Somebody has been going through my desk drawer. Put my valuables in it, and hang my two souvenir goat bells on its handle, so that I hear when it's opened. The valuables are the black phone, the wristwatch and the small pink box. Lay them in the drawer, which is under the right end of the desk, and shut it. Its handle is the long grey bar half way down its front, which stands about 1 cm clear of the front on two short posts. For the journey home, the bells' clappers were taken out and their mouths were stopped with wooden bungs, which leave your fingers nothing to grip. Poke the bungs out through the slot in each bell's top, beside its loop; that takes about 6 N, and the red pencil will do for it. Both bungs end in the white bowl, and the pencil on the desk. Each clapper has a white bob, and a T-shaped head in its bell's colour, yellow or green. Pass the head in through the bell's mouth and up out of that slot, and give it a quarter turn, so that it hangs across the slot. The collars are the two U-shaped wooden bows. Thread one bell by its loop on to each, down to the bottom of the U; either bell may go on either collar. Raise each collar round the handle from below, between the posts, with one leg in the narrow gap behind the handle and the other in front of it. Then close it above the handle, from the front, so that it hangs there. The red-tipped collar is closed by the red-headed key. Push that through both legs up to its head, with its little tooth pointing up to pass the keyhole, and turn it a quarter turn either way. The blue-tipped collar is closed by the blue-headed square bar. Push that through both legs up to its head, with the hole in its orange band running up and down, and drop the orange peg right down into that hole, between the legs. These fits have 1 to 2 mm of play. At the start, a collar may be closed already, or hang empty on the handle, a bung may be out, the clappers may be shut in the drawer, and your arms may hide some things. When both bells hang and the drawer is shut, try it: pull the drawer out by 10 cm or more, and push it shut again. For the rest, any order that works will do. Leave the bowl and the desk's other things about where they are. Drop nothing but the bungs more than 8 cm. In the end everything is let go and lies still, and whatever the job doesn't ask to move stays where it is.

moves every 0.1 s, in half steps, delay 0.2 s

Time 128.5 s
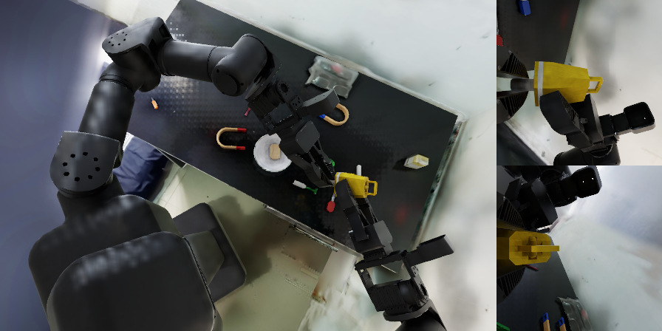C578 R554644273470513595569571512040e540660149 L548650271558537428441458431014e435636341

L503496499
hold
hold
hold
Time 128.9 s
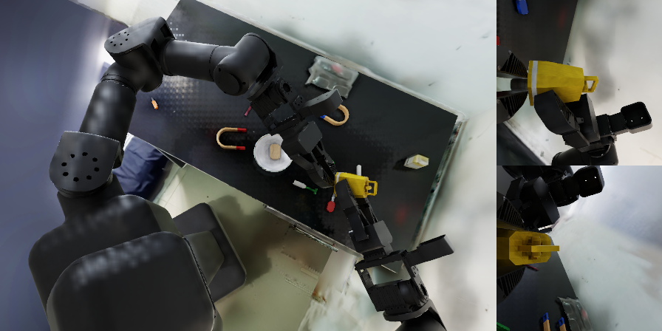C578 R554644273470513595569571512040e540660149 L549649271558537428441458431014e436635341

R502502501489508503490 L502500501511492497490
R503502499480518506490 L502500501523480493490
R498502499477520507490 L497496498527478491490
R498506499475520506490 L497496498527478491490
R500504500476520504490 L498494499529478492490
R498504499476520504490 L497494498529478492490
